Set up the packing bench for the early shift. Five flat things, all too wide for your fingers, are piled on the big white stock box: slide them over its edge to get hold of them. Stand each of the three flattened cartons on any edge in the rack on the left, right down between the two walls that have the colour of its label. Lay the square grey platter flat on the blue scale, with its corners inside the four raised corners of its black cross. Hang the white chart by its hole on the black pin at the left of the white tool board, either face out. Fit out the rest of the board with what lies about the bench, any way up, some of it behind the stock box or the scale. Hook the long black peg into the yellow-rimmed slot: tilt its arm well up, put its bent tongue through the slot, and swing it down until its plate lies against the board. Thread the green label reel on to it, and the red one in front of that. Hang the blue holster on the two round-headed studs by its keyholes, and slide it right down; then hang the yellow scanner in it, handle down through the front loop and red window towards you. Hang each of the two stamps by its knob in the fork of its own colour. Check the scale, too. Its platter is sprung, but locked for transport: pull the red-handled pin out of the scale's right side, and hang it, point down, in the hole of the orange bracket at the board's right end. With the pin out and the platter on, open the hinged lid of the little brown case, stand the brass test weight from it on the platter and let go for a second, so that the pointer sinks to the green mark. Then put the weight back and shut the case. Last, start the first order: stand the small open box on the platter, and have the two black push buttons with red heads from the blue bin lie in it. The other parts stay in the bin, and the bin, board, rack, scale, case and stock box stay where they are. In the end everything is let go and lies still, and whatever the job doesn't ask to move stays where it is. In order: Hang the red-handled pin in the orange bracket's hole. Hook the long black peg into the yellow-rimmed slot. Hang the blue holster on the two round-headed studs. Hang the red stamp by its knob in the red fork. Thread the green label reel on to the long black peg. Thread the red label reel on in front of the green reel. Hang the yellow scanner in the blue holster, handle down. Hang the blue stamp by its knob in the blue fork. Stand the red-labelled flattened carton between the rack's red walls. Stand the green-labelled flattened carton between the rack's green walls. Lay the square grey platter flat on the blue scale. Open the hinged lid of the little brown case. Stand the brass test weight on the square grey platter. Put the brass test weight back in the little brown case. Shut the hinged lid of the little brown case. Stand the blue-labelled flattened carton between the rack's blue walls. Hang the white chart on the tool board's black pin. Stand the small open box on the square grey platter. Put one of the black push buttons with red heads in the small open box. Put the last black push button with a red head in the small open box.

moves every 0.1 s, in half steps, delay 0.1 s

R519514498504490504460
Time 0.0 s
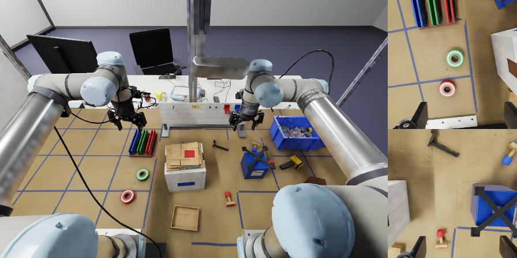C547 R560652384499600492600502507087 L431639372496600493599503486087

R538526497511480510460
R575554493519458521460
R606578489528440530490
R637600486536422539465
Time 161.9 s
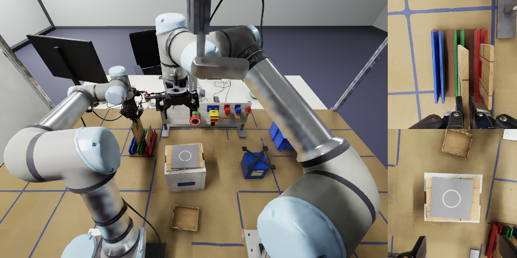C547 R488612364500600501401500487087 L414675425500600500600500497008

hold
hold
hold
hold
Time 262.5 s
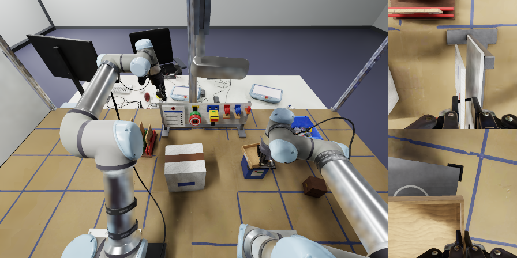C547 R586684357503600498514497401004 L458654451517599501500499600017

R524546519504520504496
R512542508504510502496
R505530503
R504518502
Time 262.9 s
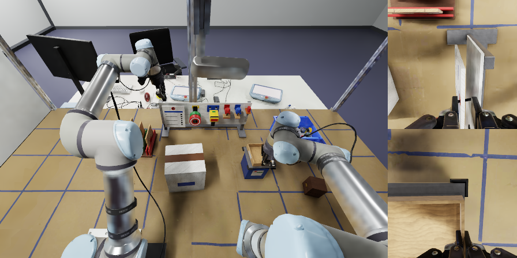C547 R590690361500600500503500400004 L458654451517599501500499600017

R502510501
R500504500
hold
hold
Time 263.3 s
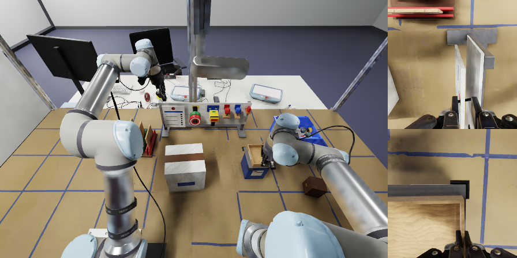C547 R591691361500600501502501400004 L458654451517599501500499600017

hold
hold
R500498500500500500516
R500498500500500500516
R500498500500500500516
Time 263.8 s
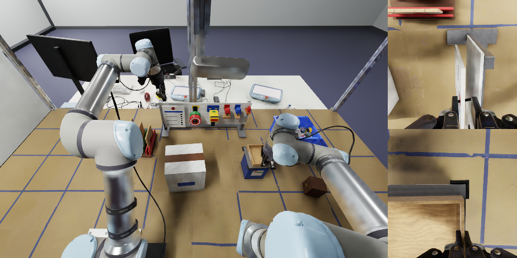C547 R591692361500600501502501400004 L458654451517599501500499600017

R500498500500500500516
R500498500500500500507
hold
hold
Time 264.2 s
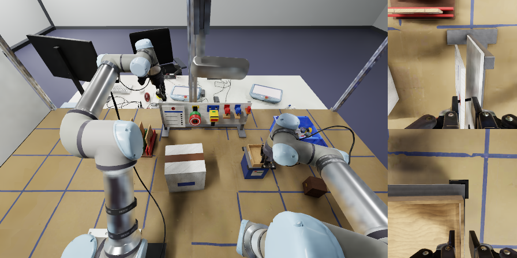C547 R591691361500600500502500400020 L458654451517599501500499600017

R501476503
R501454503
R504424504
R508404506500502500500
R530414529499510502540
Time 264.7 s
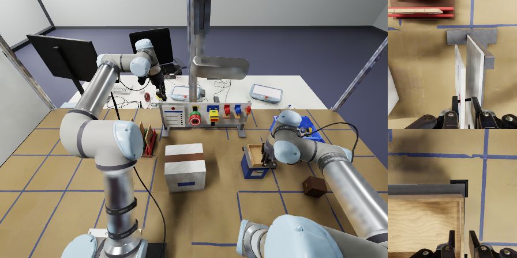C547 R591687361500600500502500400020 L458654451517599501500499600017

R553430549499516502540
R590458584497528501540
R621480611497538501540
R643498633497544501540
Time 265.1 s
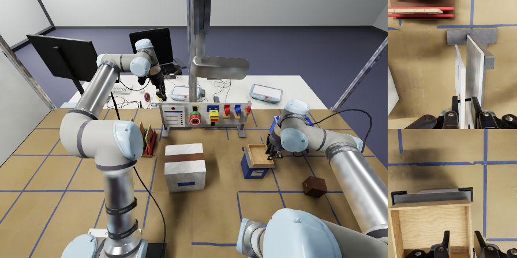C547 R597677366500600500495500400039 L458654451517599501500499600017

R658506645497548501540
R667514652497550501528
R671518654497550501528
R674522653497550501518
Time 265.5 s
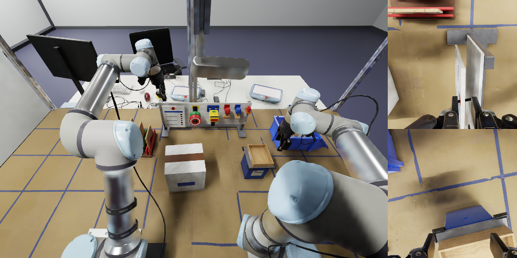C547 R612677381499600499479499402069 L458654451517599501500499600017

R676526652497550501505
R678532648497550501500
R678536644497550501500
R681544639497552501500
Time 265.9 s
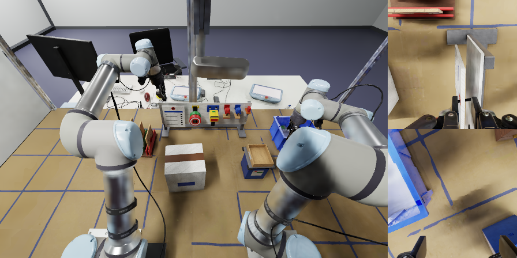C547 R636680402499600498457498410087 L458654451517599501500499600017

R683550635497552501500
R684560629497552501500
R685568625500550500500
R685578618500550500500
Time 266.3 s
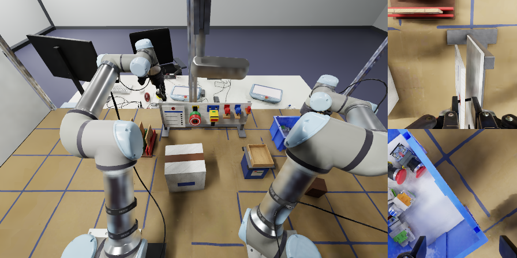C547 R657685418498600498438497421087 L458654451517599501500499600017

R684586611501550498500
R670586597503546499500
R654586585503542499500
R622570564503532499500
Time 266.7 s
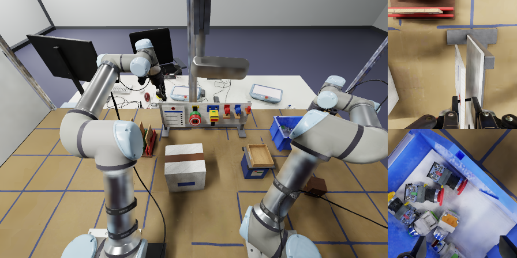C547 R679694432498600499424498436087 L458654451517599501500499600017

R592558549501524498500
R559538530501516498500
R536526518500508500500
R521516508
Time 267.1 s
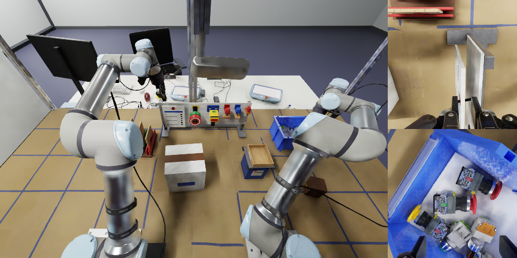C547 R691700438499600500417499444087 L458654451517599501500499600017

R510510503
R506508501
R503506499
R501504498
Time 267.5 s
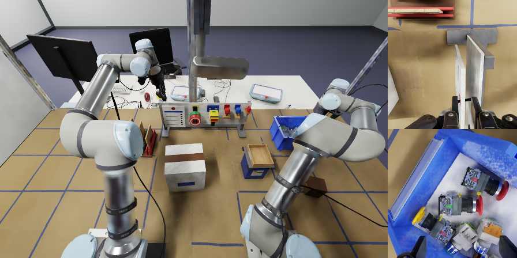C547 R693702439499600500416499445087 L458654451517599501500499600017

hold
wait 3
R506512488510502507500
R513524475521504515500
R520542465533506523500
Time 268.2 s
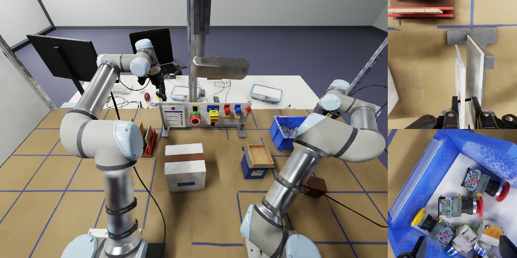C547 R693703439497600501416498446087 L458654451517599501500499600017

R524556456544508529500
R520566465538506526500
R512570477532506521500
R505566491521504513500
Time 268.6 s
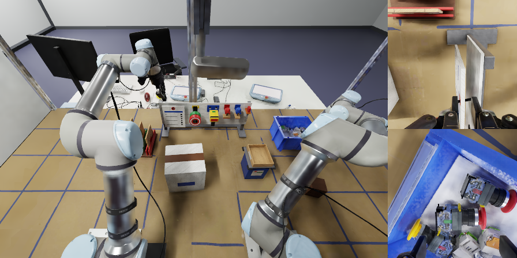C547 R696710434487598515415497448087 L458654451517599501500499600017

R497562501512502506500
R495556506507500504500
R493556510
R493548510
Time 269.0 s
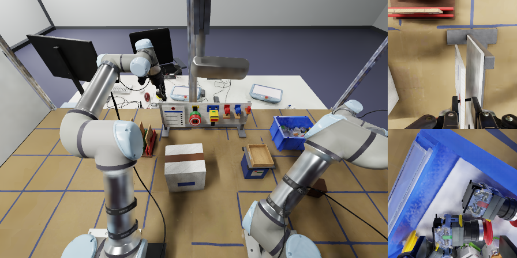C547 R696717434483596522414497448087 L458654451517599501500499600017

R493542510
R494530508
R495520506
R496510504500500500460
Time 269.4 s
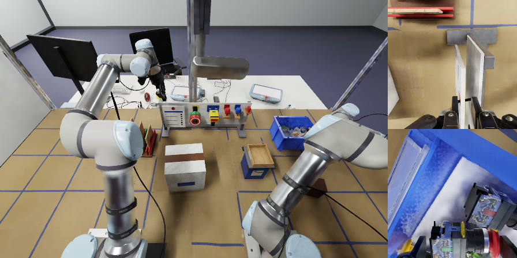C547 R695722435483596523415497448087 L458654451517599501500499600017

R496506503500500500460
R497502501500500500460
hold
R500498500500500500460
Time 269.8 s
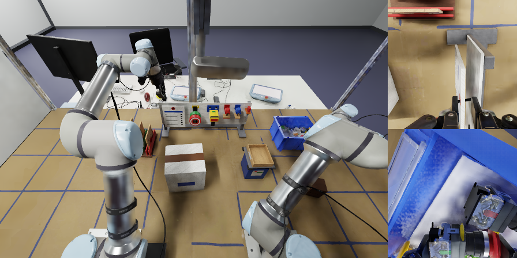C547 R695724435483596523415497448078 L458654451517599501500499600017

R500498500500500500460
R500498500500500500460
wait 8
R497476501
R495454502
R488424501
